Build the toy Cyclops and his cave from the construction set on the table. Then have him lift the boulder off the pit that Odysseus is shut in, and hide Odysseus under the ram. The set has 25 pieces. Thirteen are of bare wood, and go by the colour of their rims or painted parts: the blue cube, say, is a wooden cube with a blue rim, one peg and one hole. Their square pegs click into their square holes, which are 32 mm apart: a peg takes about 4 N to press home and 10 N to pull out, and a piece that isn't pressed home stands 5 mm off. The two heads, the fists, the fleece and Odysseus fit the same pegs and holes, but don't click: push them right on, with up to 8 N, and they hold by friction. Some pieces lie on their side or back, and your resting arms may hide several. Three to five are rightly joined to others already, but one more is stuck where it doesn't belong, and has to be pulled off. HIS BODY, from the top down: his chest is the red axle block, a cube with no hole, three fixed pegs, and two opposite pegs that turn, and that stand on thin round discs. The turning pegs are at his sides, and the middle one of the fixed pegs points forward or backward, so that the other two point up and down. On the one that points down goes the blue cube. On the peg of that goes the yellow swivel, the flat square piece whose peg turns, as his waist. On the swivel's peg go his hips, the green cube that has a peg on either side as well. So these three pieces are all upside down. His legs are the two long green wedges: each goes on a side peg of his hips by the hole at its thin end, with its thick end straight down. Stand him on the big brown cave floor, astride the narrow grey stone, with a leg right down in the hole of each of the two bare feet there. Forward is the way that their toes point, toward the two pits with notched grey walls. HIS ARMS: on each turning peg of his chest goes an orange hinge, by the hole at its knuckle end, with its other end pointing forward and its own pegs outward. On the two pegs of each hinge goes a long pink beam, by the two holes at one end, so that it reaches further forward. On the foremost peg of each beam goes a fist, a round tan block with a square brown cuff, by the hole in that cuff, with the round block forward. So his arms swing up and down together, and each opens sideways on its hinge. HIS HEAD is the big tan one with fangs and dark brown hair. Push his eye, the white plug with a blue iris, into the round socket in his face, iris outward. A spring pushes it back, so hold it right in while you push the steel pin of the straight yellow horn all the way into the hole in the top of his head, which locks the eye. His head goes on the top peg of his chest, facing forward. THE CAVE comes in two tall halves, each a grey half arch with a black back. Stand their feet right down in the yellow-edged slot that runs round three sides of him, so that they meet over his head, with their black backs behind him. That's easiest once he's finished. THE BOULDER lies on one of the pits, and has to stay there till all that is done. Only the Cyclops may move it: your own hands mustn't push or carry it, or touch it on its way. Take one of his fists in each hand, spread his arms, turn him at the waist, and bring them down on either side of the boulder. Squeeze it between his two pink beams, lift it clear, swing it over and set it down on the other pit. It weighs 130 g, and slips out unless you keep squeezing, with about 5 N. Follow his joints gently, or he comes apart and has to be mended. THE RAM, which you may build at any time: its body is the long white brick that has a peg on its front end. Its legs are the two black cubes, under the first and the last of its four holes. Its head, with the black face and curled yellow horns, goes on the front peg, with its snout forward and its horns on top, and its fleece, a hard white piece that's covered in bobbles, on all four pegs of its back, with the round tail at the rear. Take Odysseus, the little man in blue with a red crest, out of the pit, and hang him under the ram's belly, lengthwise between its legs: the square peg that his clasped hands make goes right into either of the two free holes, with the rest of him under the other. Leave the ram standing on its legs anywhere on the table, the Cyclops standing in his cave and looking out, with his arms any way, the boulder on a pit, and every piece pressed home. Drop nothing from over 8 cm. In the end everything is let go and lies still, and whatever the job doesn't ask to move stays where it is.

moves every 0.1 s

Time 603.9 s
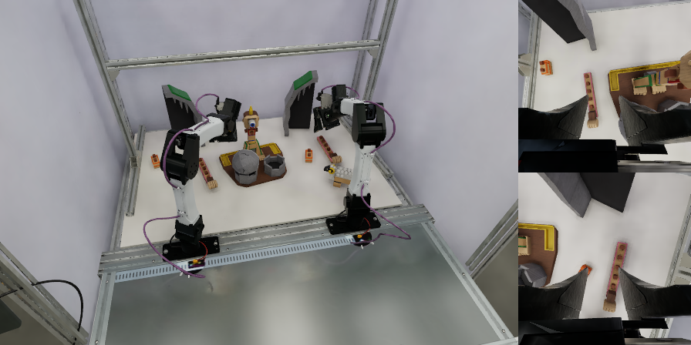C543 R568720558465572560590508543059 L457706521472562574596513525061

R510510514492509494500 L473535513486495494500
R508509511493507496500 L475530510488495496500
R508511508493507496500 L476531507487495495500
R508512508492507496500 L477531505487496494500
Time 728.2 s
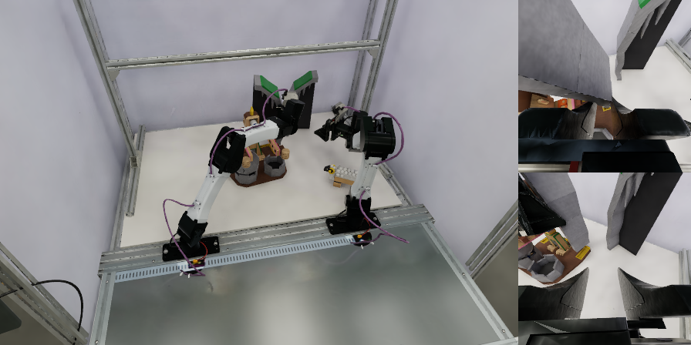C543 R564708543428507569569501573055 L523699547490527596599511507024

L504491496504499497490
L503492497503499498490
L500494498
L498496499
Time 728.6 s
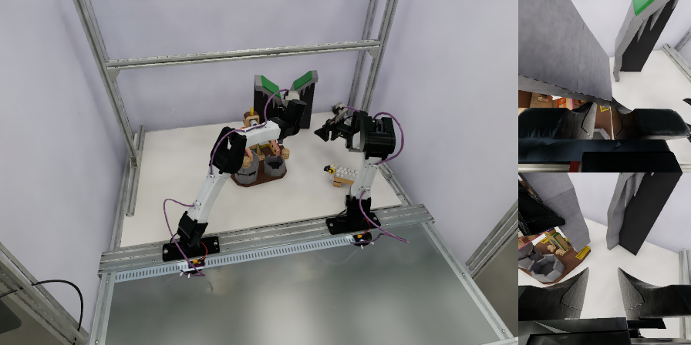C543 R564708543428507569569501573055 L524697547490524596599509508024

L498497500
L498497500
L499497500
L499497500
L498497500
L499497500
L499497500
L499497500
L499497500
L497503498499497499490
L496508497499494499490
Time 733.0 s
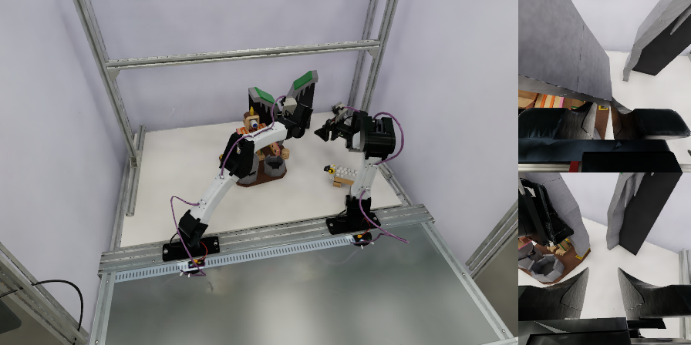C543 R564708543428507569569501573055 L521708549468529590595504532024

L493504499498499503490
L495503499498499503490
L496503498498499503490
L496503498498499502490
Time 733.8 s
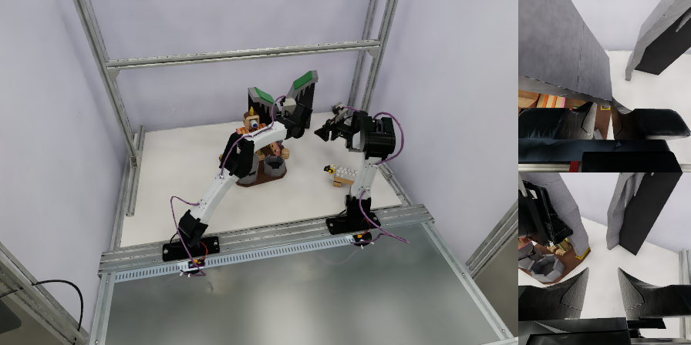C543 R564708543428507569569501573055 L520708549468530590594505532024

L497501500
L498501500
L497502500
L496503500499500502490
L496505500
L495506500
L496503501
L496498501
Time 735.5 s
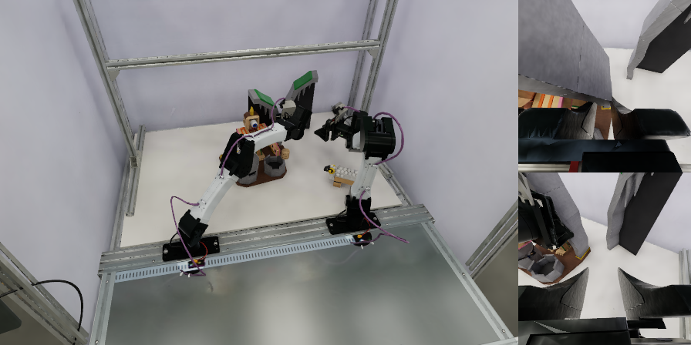C543 R564708543428507569569501573055 L519711549467530589594507533024

L497496500
L499496499
L499495499
L499494499
L499494499
L499494499
L499495499
L499495499
L499495499
L499495499
L499495499
L499495499
L499495499
L499495499
L499495499
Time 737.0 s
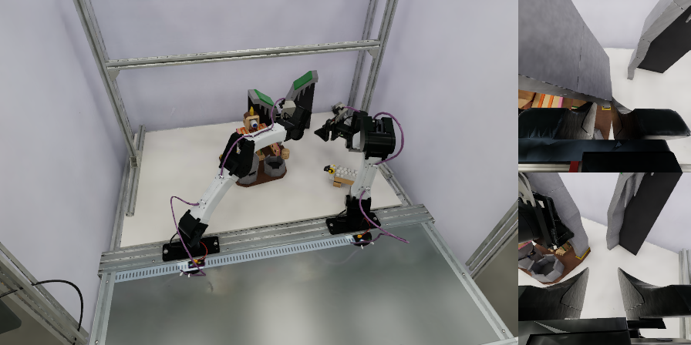C543 R564708543428507569569501573055 L519711549467530589594507533024

L499496499
L500497499
L500497499
L501498499
L501497499
L501500499
L501502500
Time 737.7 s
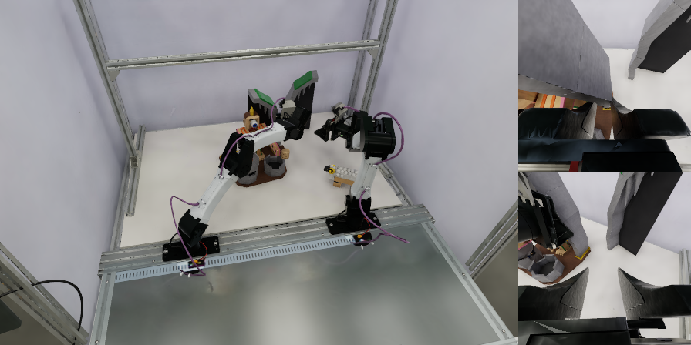C543 R564708543428507569569501573055 L519711549467530589594508532024

L501504500
L501505500
L501507501
L501509501
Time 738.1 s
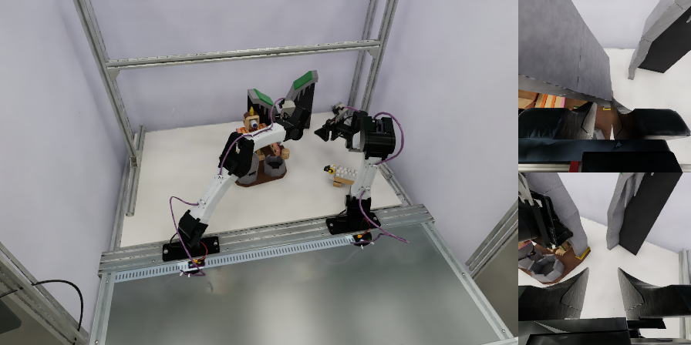C543 R564708543428507569569501573055 L518711549467530589594508532024

L502509501
L502509501
L502509501
L502509501
L502509501
L502509501
L502509501
L502509501
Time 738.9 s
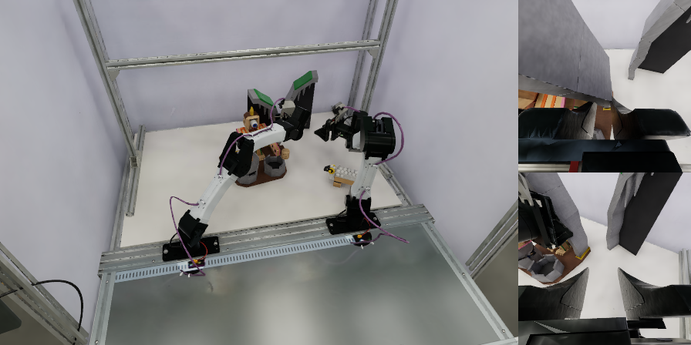C543 R564708543428507569569501573055 L518711549467530590594508532024

L502509501
L502508501
L502508501
L501508501
L501508501
L502508501
L502508500
L502508500
L502508500
L501508500
L501508500
L502508500
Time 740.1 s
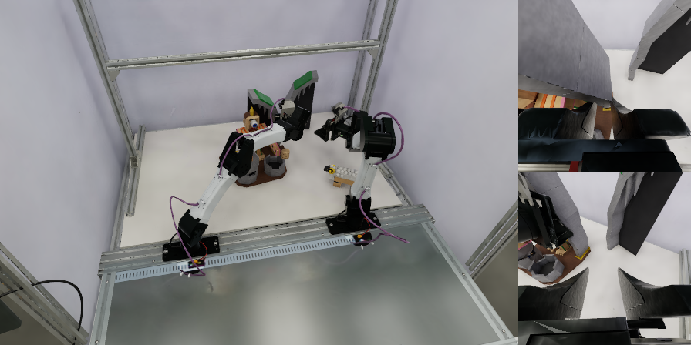C543 R564708543428507569569501573055 L518711549467529590594507533024

L502508500
L502508500
L501508500
L502505500
L503503499
L504500499
L504497498
L504497499
L505498499
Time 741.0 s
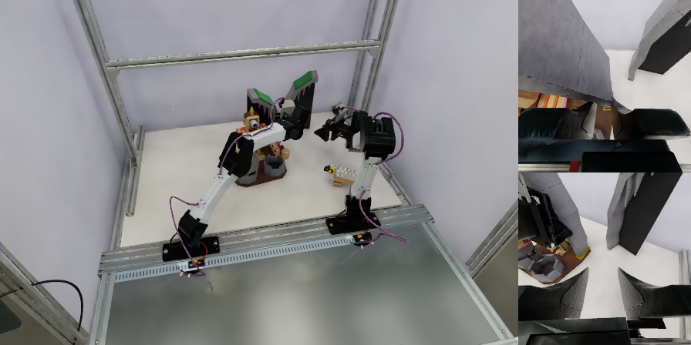C543 R564708543428507569569501573055 L518710549466529590594507533024

L505500500
L505502500
L505503500
L505503500
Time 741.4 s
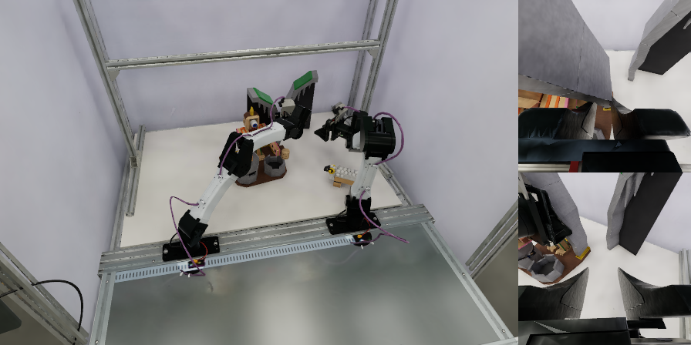C543 R564708543428507569569501573055 L518709549466529589594507533024

L505504500
L505504500
L505504500
L505504500
L505504500
L505504500
L504503499
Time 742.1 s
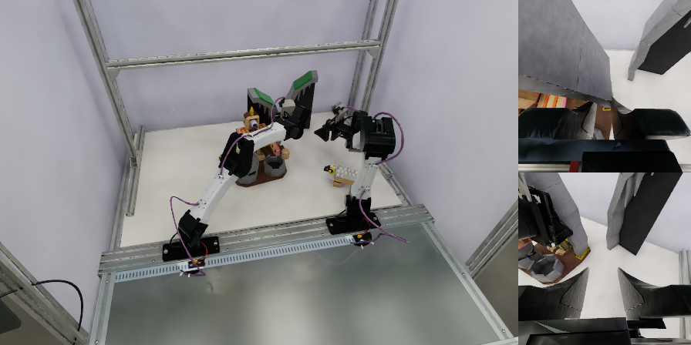C543 R564708543428507569569501573055 L519710549466530589594507533024

L503501499
L503500498
L503499499
L503499499
L503499499
L503499499
L503499499
L503499499
L503499499
L503499499
L503499499
L503499499
L503499499
L503499499
L502499499
L502499500
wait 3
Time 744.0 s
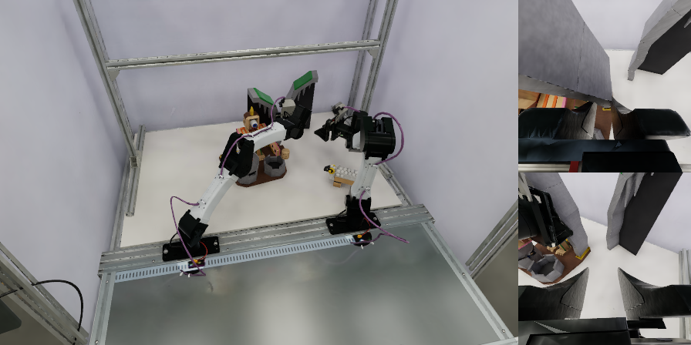C543 R564708543428507569569501573055 L519710549466530589594507533024

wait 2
L501501499
L502501499
L502502499
L501502499
L501505499
L501506500
L501509500
L501512500
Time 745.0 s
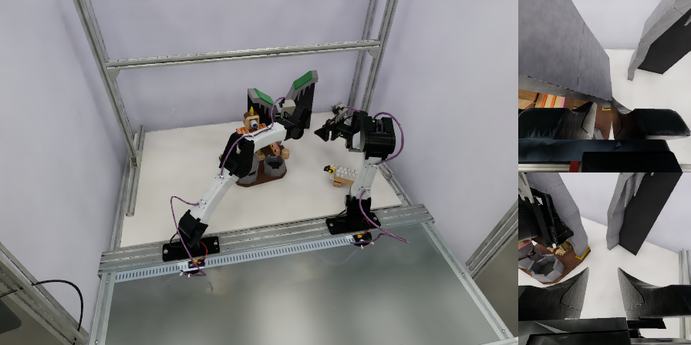C543 R564708543428507569569501573055 L519710549466530589594507533024

L501513500
L501513499
L501510499
L500509499
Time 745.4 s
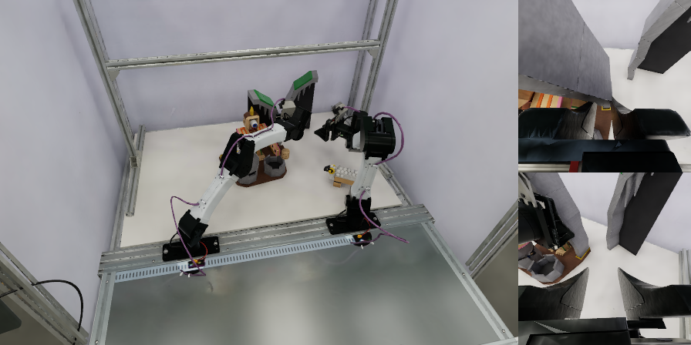C543 R564708543428507569569501573055 L519712549466530589594507533024

L500508499
L500507499
L500507499
L500507499
L500506499
L500507499
L500506499
L500506499
L500506499
L500506499
L500506499
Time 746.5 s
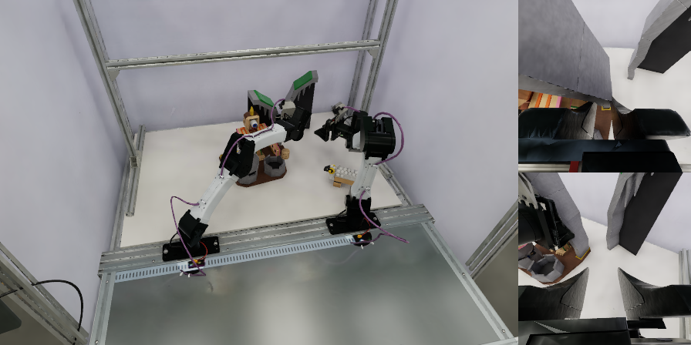C543 R564708543428507569569501573055 L519712549466530589594507533024

L500506499
L500505499
L500505500
L501504500
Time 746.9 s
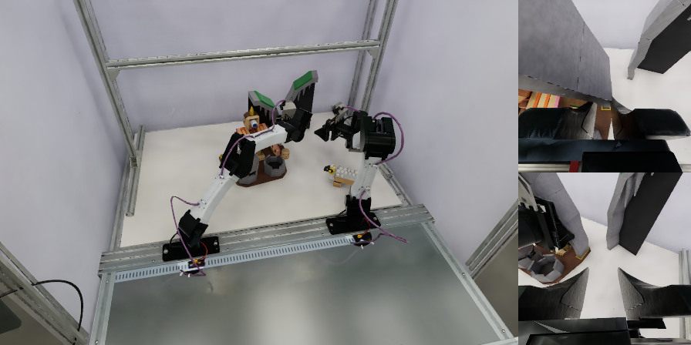C543 R564708543428507569569501573055 L519713549466529589594507534024

L500504500
L500504500
L501504500
L501504499
L501504499
L501504500
L500504500
L500504500
L501504499
L501504499
L501504499
L500504500
L500504500
L500504500
L501504499
L501504499
L501504499
L501504499
L500503501498502500490
L498503502498502499490
L498503503497502499490
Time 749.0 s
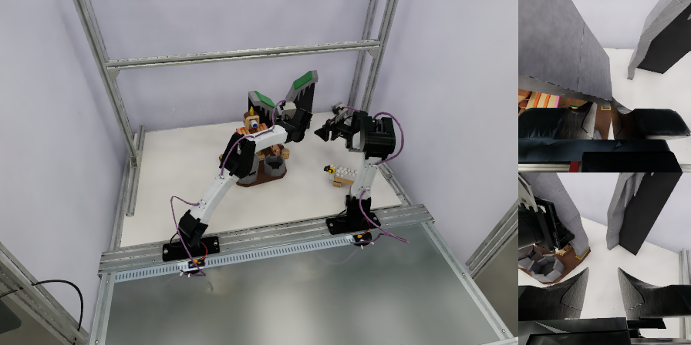C543 R564708543428507569569501573055 L519713549466529589594507534024

L497504504496502499490
L497503505495502499490
L497504506495502498490
L497503507495501498490
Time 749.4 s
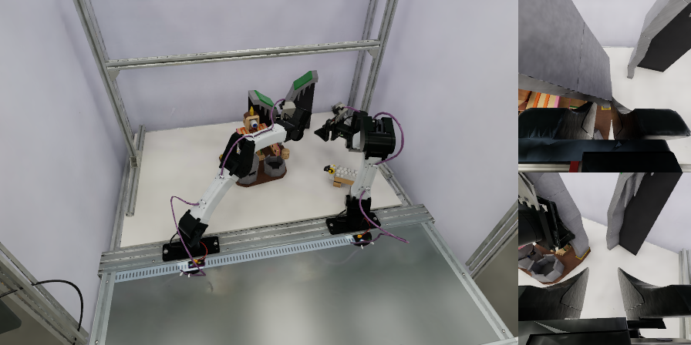C543 R564708543428507569569501573055 L519713550467531589594507532024

L497503505496500498490
L498503504497500499490
L498503503
L498503503
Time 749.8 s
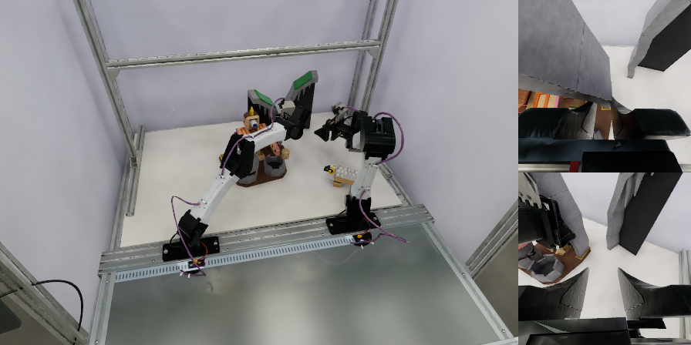C543 R564708543428507569569501573055 L519713550468533589595507532024

L498503503
L498503503
L498503503
L498503503
L498503503
L498503503
L498503503
L498503503
L498503503
L498503503
L498503503
L499503502
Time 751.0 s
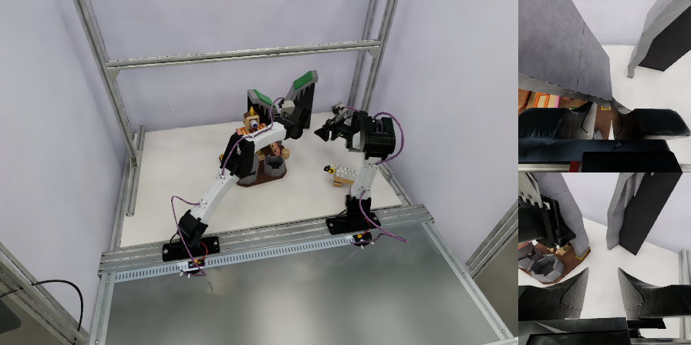C543 R564708543428507569569501573055 L519713550468534588595507532024

L499502502
L499502501
L499502501
L499502501
L499502501499500499516
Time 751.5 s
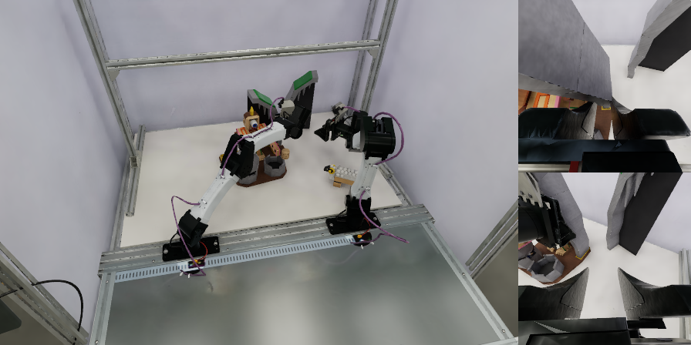C543 R564708543428507569569501573055 L519713551468534588595507532024

L499503501499500499516
L499502501499500500515
L498501500
L498500500
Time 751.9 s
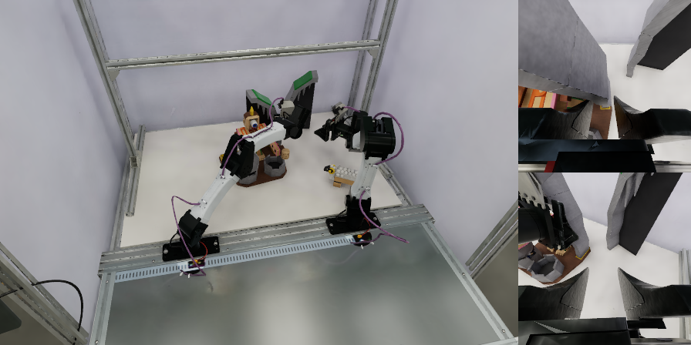C543 R564708543428507569569501573055 L519714551469536588595506531039

L497498500
L497498500
L497498499
L497498499
L497498499
L497498499
L497498499
L497498499
L497498500
L497498500
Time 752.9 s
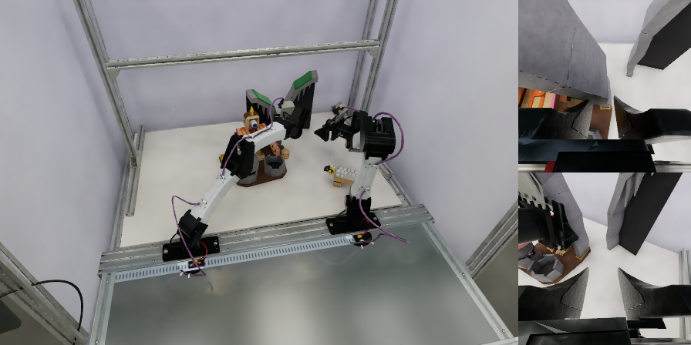C543 R564708543428507569569501573055 L519714551469536588595506530039

L497498500
L497498499
L497498499
L497499499
L497498500
R500500500500500500494 L501495492
R500500500500500500495 L505491485
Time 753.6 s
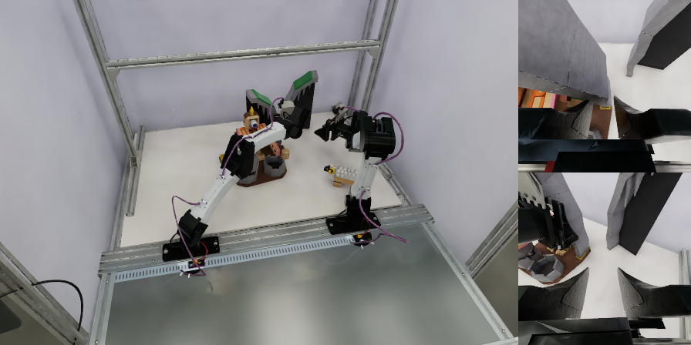C543 R564708543428507569569501573054 L519714551469536588595506531039

L508487479501500501500
L509482475502500501500
L514474471504503500500
L515463469507504499500
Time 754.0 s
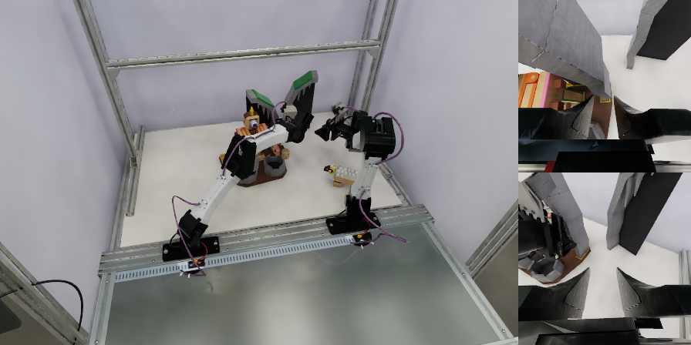C543 R564708543428507569569501573050 L522718545470539587595510528039

L514446468509507496500
L514434470511509494500
L509430469509511493500
L507432468507513493500
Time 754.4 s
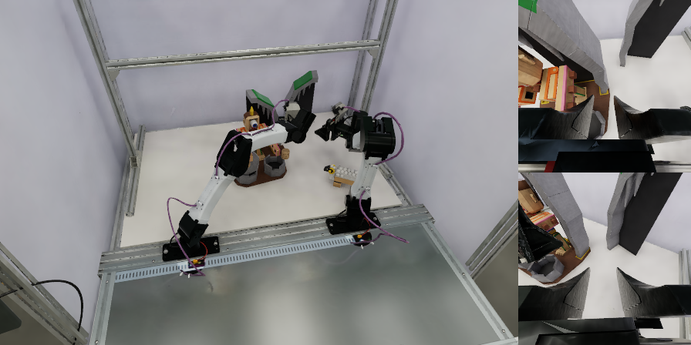C543 R564708543428507569569501573050 L525707537479536591598506520039

L505444472505512495500
L501451470503514496518
L498456467501515497518
L498467471500513498513
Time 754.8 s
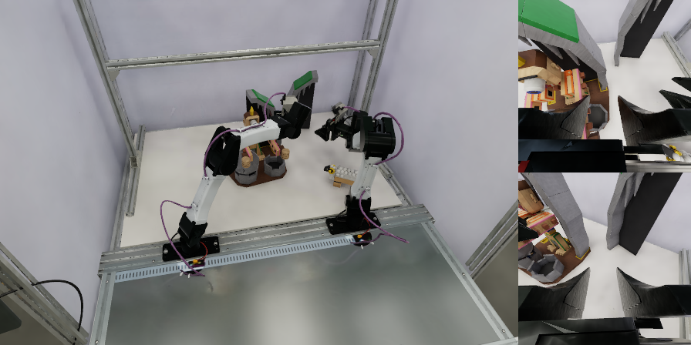C543 R564708543428507569569501573050 L523696529490536593599502510056

L493465470501514498500
L488467469502516498500
R494500505500503499500 L480474463502519500500
R488500509499507499500 L478469462504520499500
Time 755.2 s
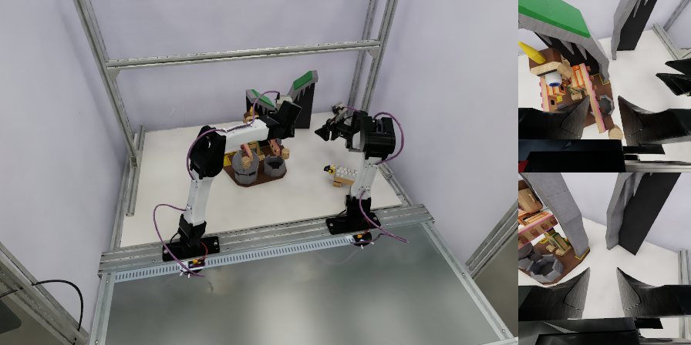C543 R564708543428508569569501572050 L519692522501539592600502498056

R488500509499507499500 L486468473505516497500
R486500510499508499500 L485470475506516497500
R489499512498510499500 L480475477505516498500
R491498512498510499500 L477486477504515500500
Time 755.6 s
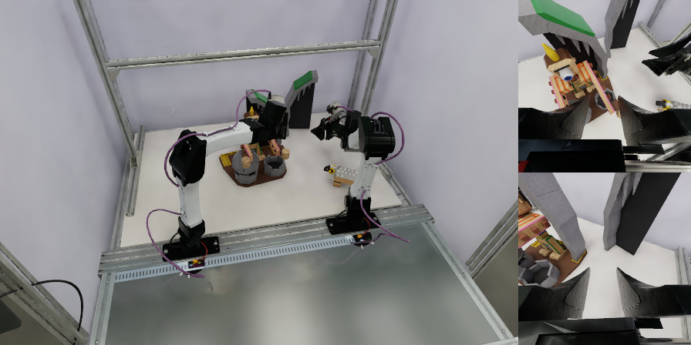C543 R560710546434510574575499566050 L513686511517539591598500482056

R489498513498510499500 L471483478505514499500
R491495514499511500500 L469480479507513498500
R491492515499511500500 L468485480506512499500
R490492516500511500500 L465487482507511499500
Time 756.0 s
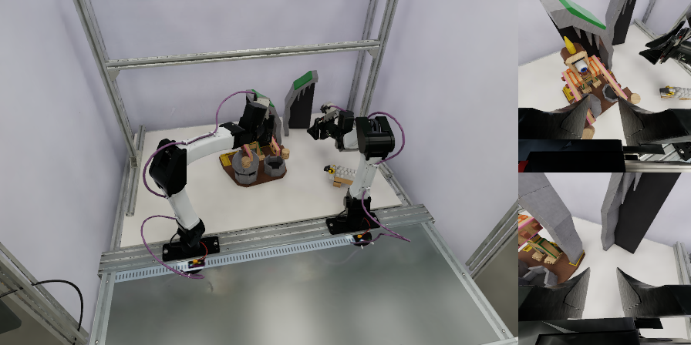C543 R556710548440513579580499560050 L501684505526537589596499473056

R490492516499511500500 L465489485507510498500
R490493516499512500500 L462494485507509499500
R490495517499512500500 L461495486507508499500
R490497517498512500500 L462495486508508499500
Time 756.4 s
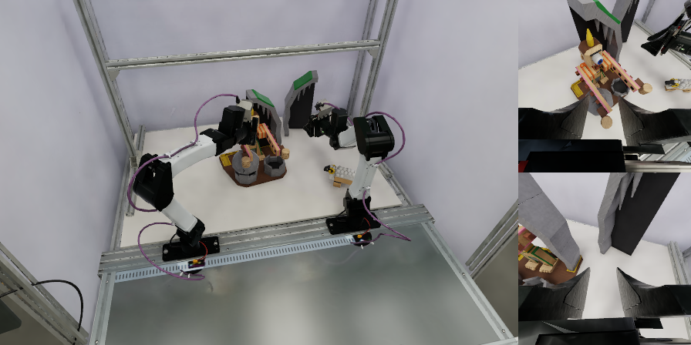C543 R552709551448514584585497553050 L487683501530535589595498469056

R490499517498512501500 L464495487508508499500
R489501517497513501500 L464497487507508500500
R487501517497513500500 L465498488507509500500
R489500516497512500500 L471500489507509500500
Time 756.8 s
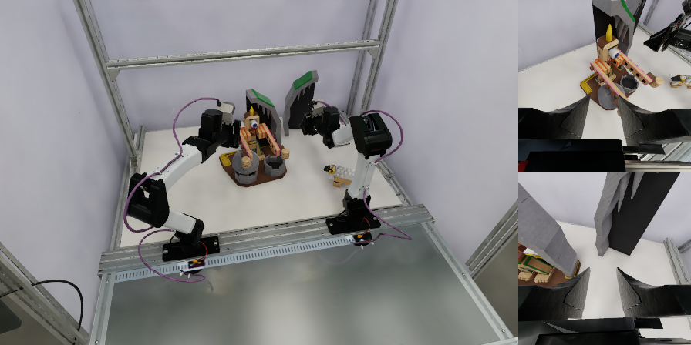C543 R549709554456516588589497545050 L474683498532531590595497468056

R488499518498514500500 L472505491506509501500
R487500519497515500500 L472508494506510501500
R489501516498513501500 L482506496506510501500
R488502516497513500500 L481507500507510501500
